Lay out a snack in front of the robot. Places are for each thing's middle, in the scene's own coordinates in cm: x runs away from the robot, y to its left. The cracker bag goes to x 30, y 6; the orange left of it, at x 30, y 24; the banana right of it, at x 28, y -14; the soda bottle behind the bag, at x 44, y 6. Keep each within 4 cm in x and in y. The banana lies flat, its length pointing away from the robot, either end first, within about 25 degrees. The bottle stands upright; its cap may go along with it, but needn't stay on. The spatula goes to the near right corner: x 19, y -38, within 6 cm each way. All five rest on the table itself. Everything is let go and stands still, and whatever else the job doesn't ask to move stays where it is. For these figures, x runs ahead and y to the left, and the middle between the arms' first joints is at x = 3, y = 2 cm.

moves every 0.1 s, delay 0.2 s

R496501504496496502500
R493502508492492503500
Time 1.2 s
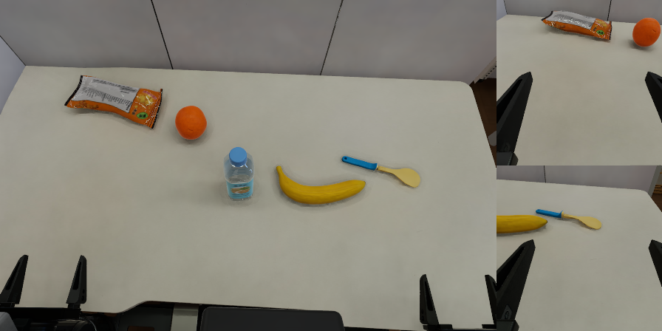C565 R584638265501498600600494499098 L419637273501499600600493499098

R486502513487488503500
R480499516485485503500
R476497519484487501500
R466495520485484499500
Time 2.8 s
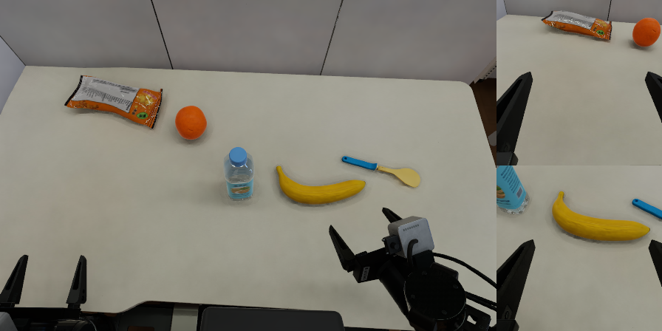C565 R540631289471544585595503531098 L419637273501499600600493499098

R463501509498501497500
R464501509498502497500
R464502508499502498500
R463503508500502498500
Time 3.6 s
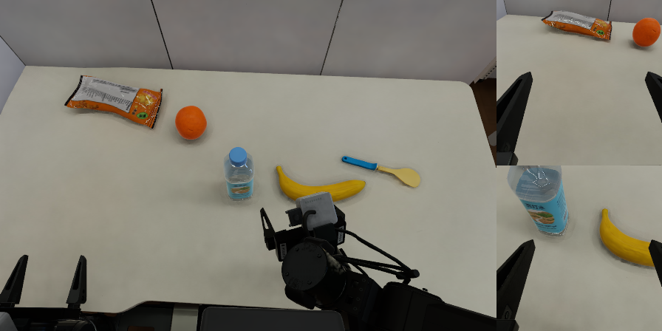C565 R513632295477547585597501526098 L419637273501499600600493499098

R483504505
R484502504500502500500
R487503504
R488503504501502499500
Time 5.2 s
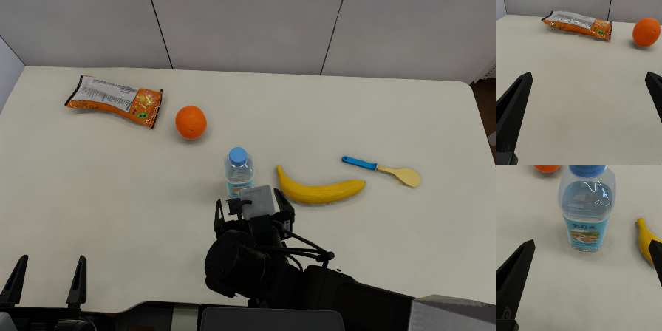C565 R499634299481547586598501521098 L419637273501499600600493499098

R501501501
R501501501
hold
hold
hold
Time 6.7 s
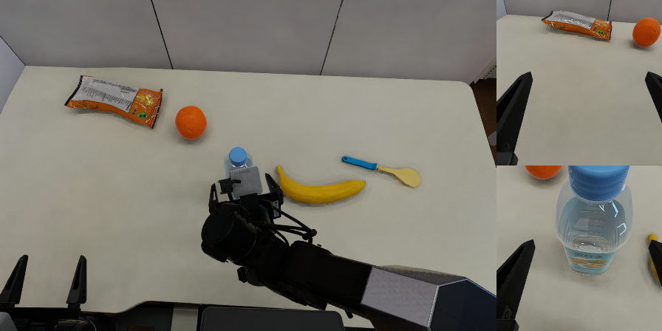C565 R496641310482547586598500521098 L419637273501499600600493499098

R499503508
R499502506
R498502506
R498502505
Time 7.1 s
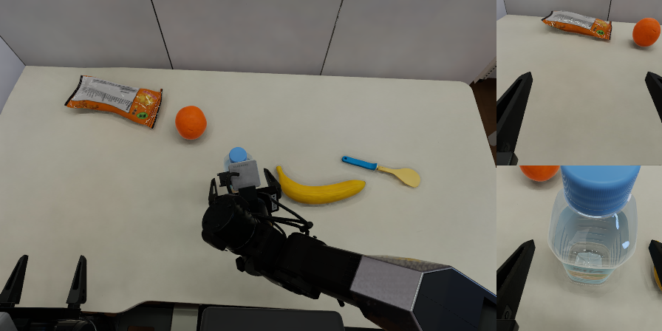C565 R495643313482547586598500521098 L419637273501499600600493499098

R499502505
R499502505
R499502506501499500475
R499503506501499500475
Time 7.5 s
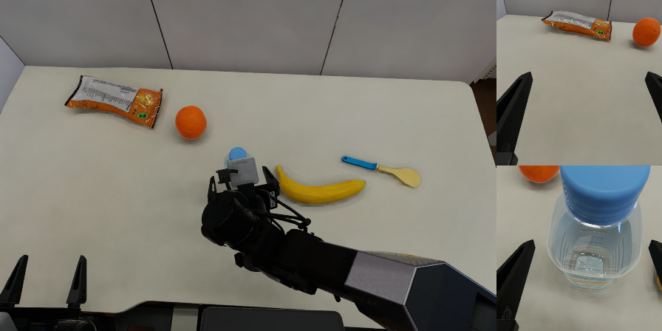C565 R495644315482547586598500521092 L419637273501499600600493499098

R500502503500500500460
R501503501499500499460
R500501500500500500460
R499501500500500500460
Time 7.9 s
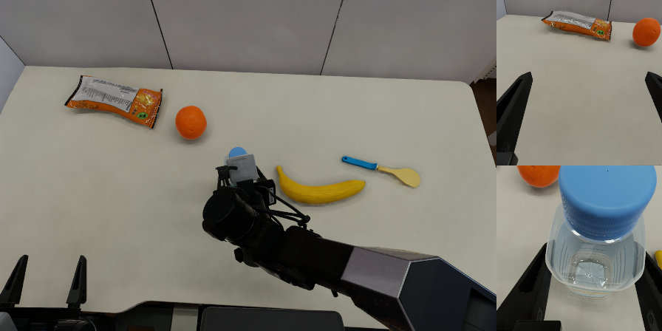C565 R495644316481546587598500521058 L419637273501499600600493499098

R500501500500500500460
R500502500499499500460
R500490500
R500479501
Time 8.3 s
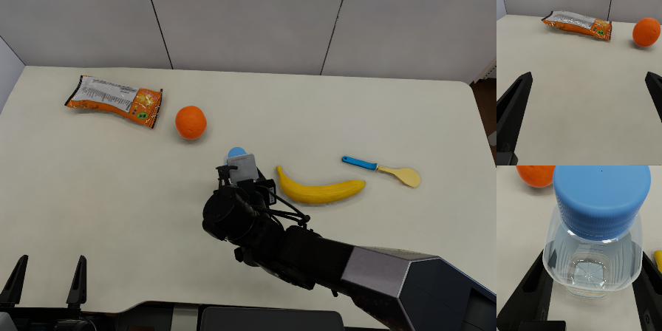C565 R495644316481547586598500521058 L419637273501499600600493499098

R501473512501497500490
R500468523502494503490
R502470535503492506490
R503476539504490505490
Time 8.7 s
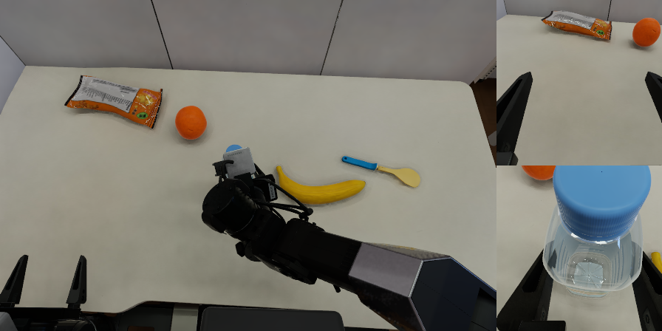C565 R494641320475551582595497531058 L419637273501499600600493499098

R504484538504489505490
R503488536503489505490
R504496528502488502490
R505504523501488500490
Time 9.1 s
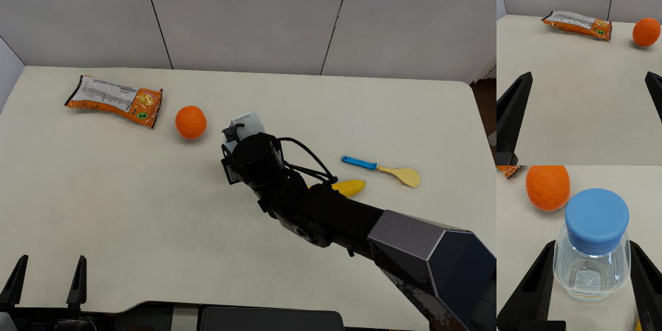C565 R494634333457546578588501548049 L419637273501499600600493499098

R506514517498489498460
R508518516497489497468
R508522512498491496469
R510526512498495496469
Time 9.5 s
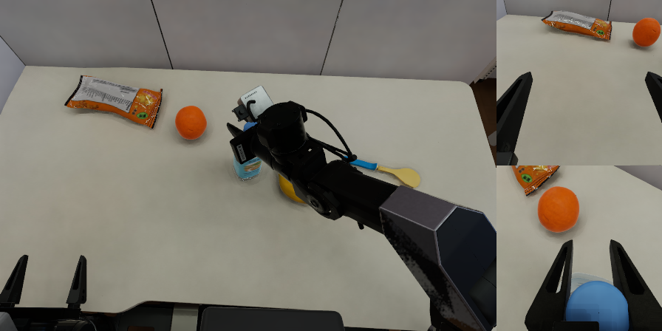C565 R493633339441542569576501565032 L419637273501499600600493499098

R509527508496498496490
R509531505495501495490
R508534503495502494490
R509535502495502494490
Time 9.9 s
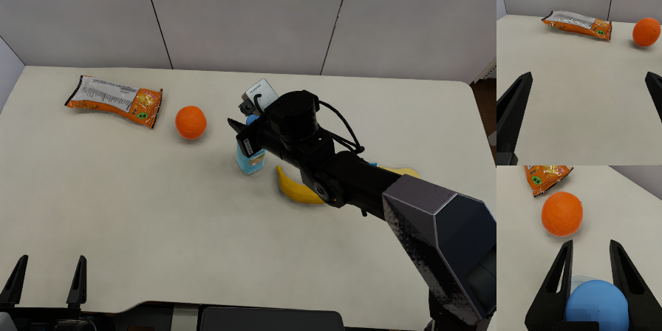C565 R493632341436539567573501569032 L419637273501499600600493499098

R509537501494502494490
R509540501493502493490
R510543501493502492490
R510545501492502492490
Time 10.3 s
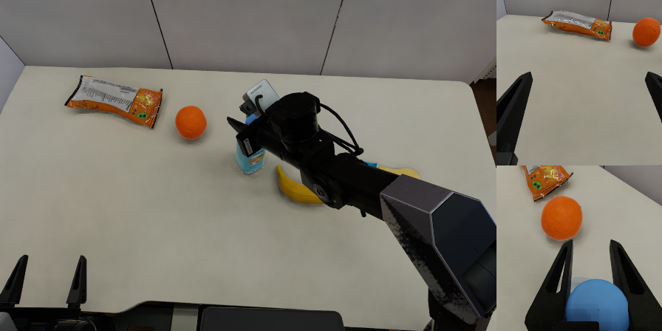C565 R493632341436536567572500569032 L419637273501499600600493499098

R510545500492502492490
R510545500491502491490
R511545500491502491490
R511545500490502491490
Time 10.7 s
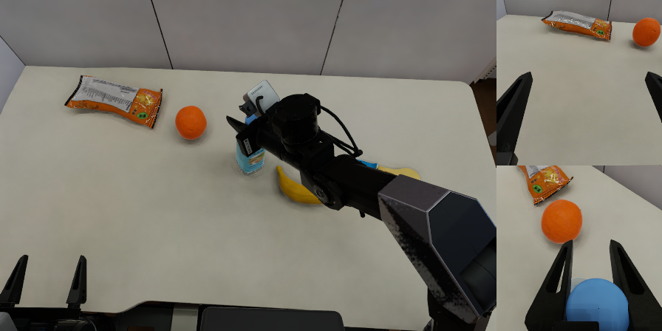C565 R493632341435534568572500569032 L419637273501499600600493499098

R511545500490502491490
R511545500491502491490
R511545500491502491490
R511545500490502491490
R509541499491502491490
R507537498492502492490
R505532498494502493490
R503527497494501495490
R504527497494500495490
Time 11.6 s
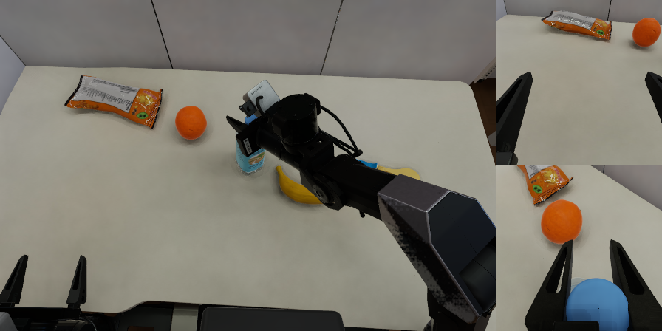C565 R493632341436534568573500569032 L419637273501499600600493499098

R504528497494500495490
R505528498494501495490
R505528498494501495490
R504528497494501494490
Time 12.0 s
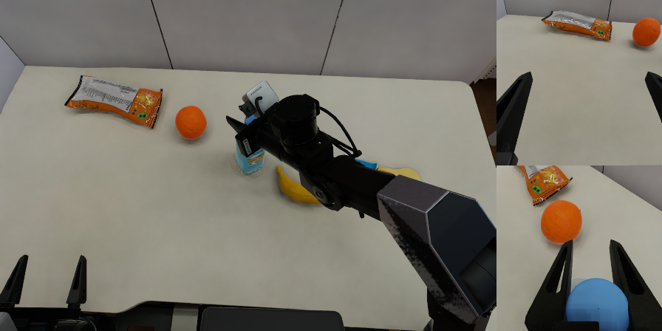C565 R493632341436534568573500569032 L419637273501499600600493499098

R504528497494500494490
R504528497493500495490
R504528498493501495490
R505528498494501494490
R502520497495500496490
R500512497497500498490
R499507497498499499490
R498502498499499499490
R499503499
R500503499
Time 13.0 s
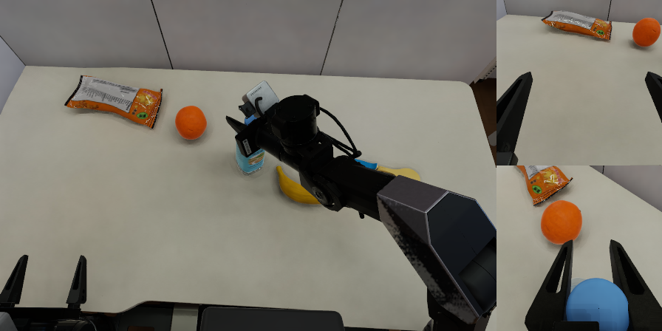C565 R493632341436534568573499569032 L419637273501499600600493499098

R501503499499500500540
R501503499499500500540
R501503499500500499540
R501501499500500500539
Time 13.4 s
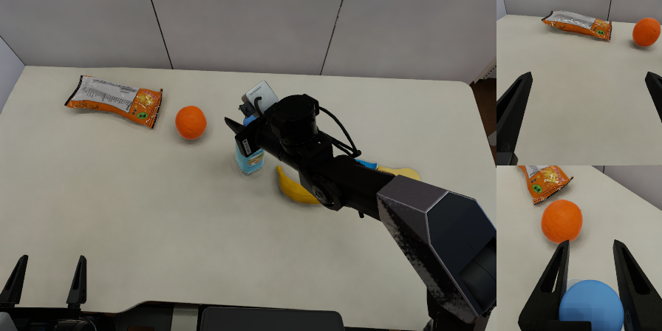C565 R492632341435535568572500569065 L419637273501499600600493499098

R508500492500500500525
R515498485500500500511
R519497479
R520497477500500500500
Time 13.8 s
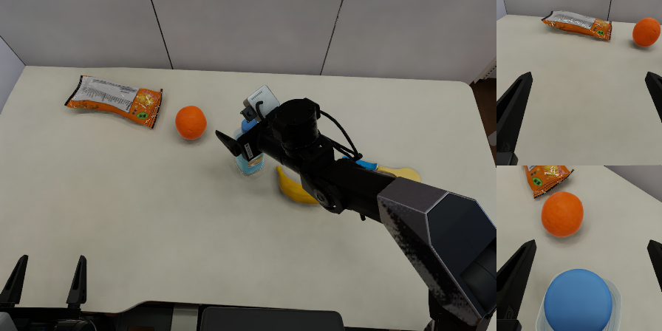C565 R495634338436537567572500569097 L419637273501499600600493499098

R517502480
R514503484499501498500
R511503487498501498500
R510503488498500498500
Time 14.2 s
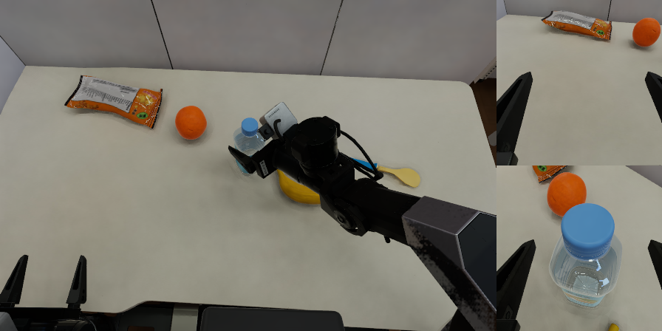C565 R501635330436538567572500569097 L419637273501499600600493499098

R509503488498500498500
R508503489498501498500
R505501493
R504500494499500499500
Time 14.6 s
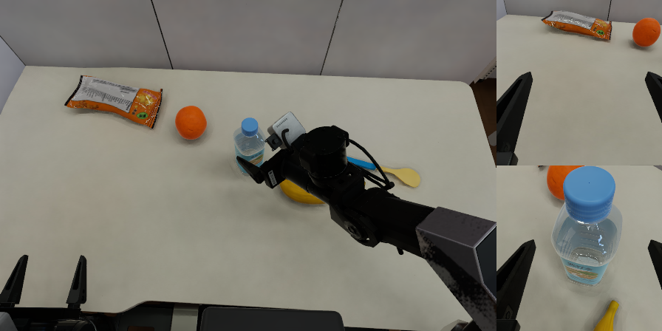C565 R505636326438542567573500568097 L419637273501499600600493499098

R504501494498500499500
R503500495
R503500495499500499500
R503501494498501498500
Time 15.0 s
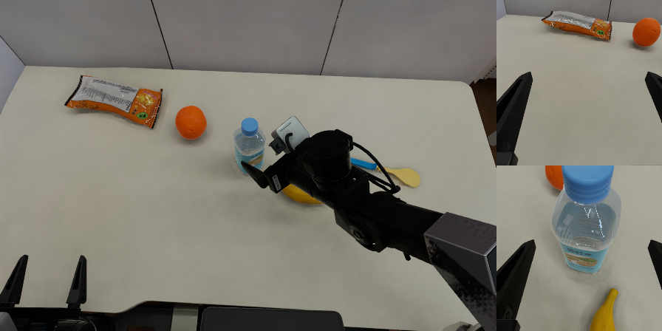C565 R506637324439544566574500568097 L419637273501499600600493499098

R503501494
R503500494
R502500497
R501499499
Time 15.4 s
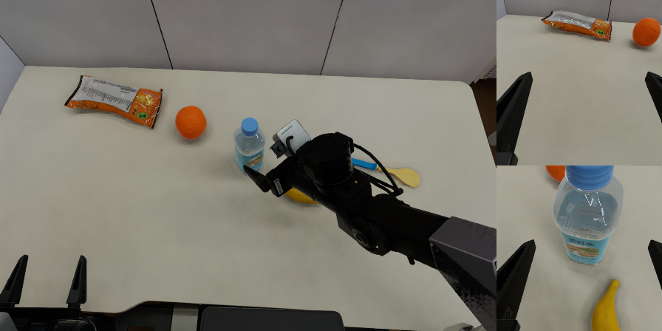C565 R508639322441547565574500567097 L419637273501499600600493499098

R500498500
R500498500
R500498500
R500498500
R500498500
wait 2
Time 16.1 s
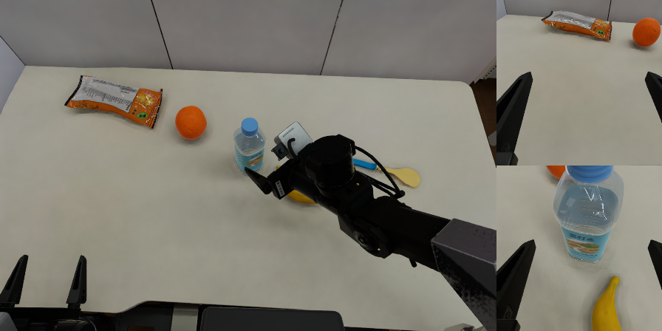C565 R508638322440547565574500567097 L419637273501499600600493499098

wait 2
R493503502499501499500
R487505504499502499500
R485507506500504499500
R489509508500507499500
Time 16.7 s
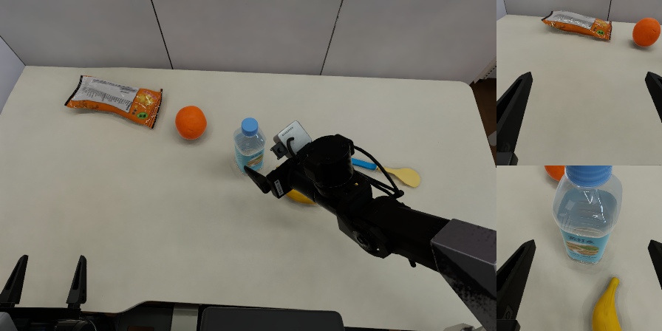C565 R506639323443547567576500565097 L419637273501499600600493499098

R490508508500507500500
R490506509500506500500
R491506509500503500500
R492505508
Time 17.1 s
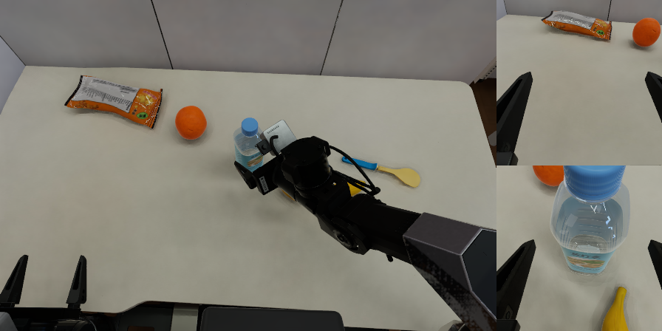C565 R502642327450547572582500557097 L419637273501499600600493499098

R496505505
R496503505
R496502506
R497502505
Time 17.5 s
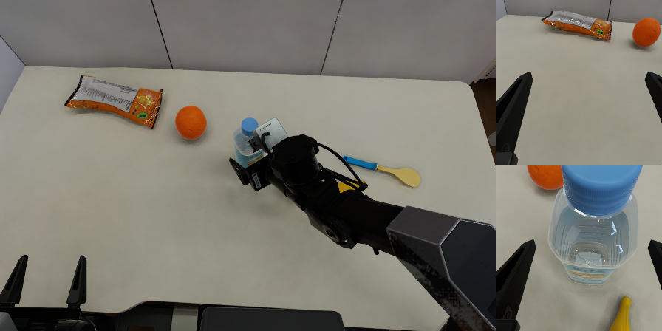C565 R501643329450548572582500557097 L419637273501499600600493499098

R497502504
R496502504
R496503505500501500476
R497503505500501500476
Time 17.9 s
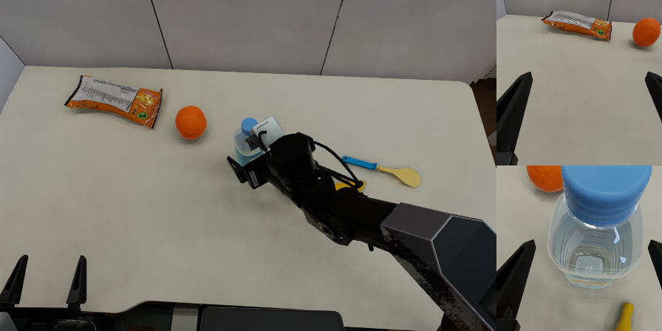C565 R500644330450548572582500557097 L419637273501499600600493499098

R498502504500500500460
R499501502500500500460
R499500501500500500460
R499500501500500500460
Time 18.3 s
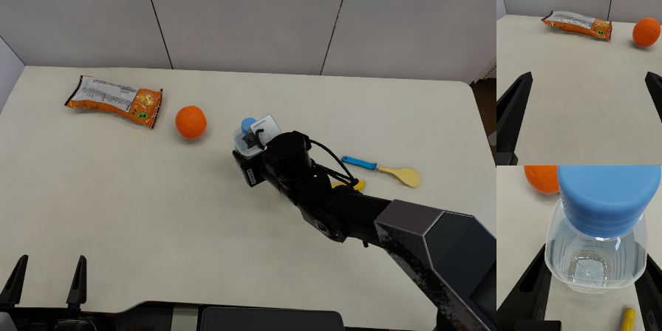C565 R499645331451548573583500556058 L419637273501499600600493499098

R499500501500500500460
R499500501500500500460
R499489501
R500478500
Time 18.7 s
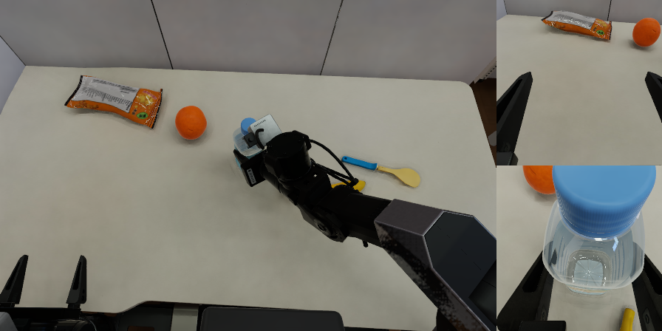C565 R499645331451548573583500556058 L419637273501499600600493499098

R498471508
R495465517503500503490
R492470523505500505490
R494481524505500504490
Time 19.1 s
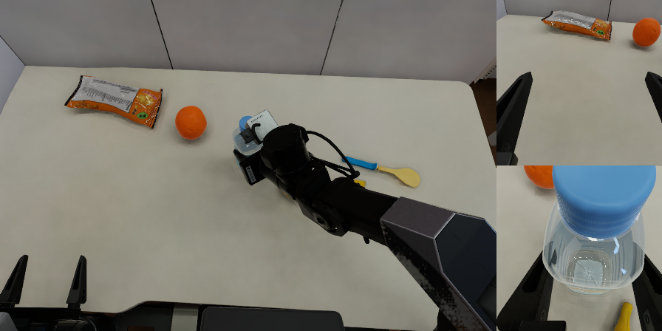C565 R498641332451553570582500557058 L419637273501499600600493499098

R495494518503500502490
R496498514502501502490
R496497510503500503490
R497496508504500503490
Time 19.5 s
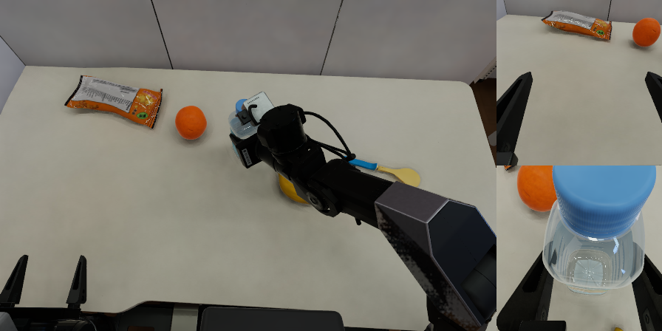C565 R497642339452552571582500557058 L419637273501499600600493499098

R498492506504500503490
R499493504503500503490
R499493504504500503490
R499494503503500502490
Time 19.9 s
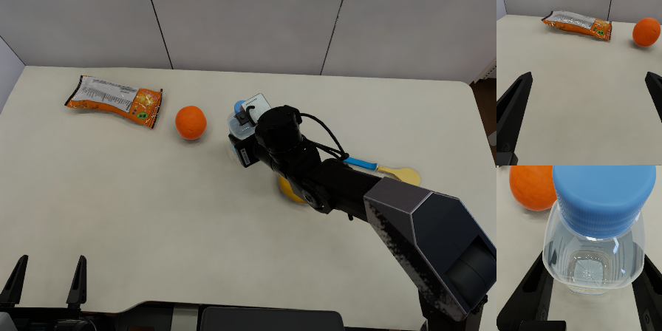C565 R496645340451551571582500557058 L419637273501499600600493499098

R499496502
R500498502
R500501501
R500503501
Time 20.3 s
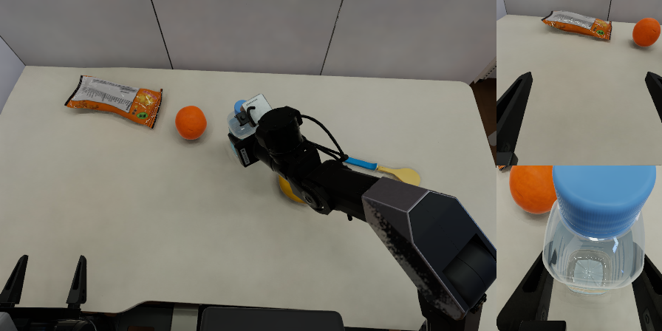C565 R496645341450549572582500557058 L419637273501499600600493499098

R500502501
hold
hold
hold
